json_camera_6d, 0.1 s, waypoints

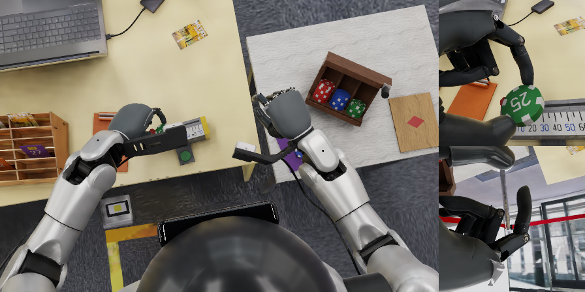R 84 -94 1101, -48 -45 75, -26 -74 -62, 21, tips 47 114 102, 42 137 120, 16 103 60, 2 115 66, -20 114 63. L -136 -32 1132, 36 29 89, -16 96 -25, 36, tips 57 -111 108, 46 -158 112, 21 -111 51, 1 -118 56, -19 -119 55. Camera 1260, 0 -16 -99
{"right": {"position": [0.084, -0.094, 1.101], "rotation": [-0.838, 0.491, -0.239, -0.261, -0.744, -0.615], "gripper": 0.021, "thumb": [0.047, 0.114, 0.102], "index": [0.042, 0.137, 0.120], "middle": [0.016, 0.103, 0.060], "ring": [0.002, 0.115, 0.066], "little": [-0.020, 0.114, 0.063]}, "left": {"position": [-0.136, -0.032, 1.132], "rotation": [0.918, 0.050, -0.393, -0.157, 0.957, -0.246], "gripper": 0.036, "thumb": [0.057, -0.111, 0.108], "index": [0.046, -0.158, 0.112], "middle": [0.021, -0.111, 0.051], "ring": [0.001, -0.118, 0.056], "little": [-0.019, -0.119, 0.055]}}

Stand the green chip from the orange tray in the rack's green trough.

{"right": {"position": [0.030, -0.025, 1.069], "rotation": [-0.591, 0.773, -0.232, -0.454, -0.556, -0.696], "gripper": 0.026, "thumb": [0.047, 0.114, 0.102], "index": [0.042, 0.136, 0.120], "middle": [0.016, 0.103, 0.060], "ring": [0.002, 0.115, 0.066], "little": [-0.020, 0.114, 0.063]}, "left": {"position": [-0.045, -0.018, 1.099], "rotation": [0.838, 0.023, -0.545, -0.246, 0.908, -0.340], "gripper": 0.015, "thumb": [0.057, -0.111, 0.108], "index": [0.046, -0.157, 0.112], "middle": [0.021, -0.111, 0.051], "ring": [0.001, -0.118, 0.056], "little": [-0.019, -0.119, 0.054]}}
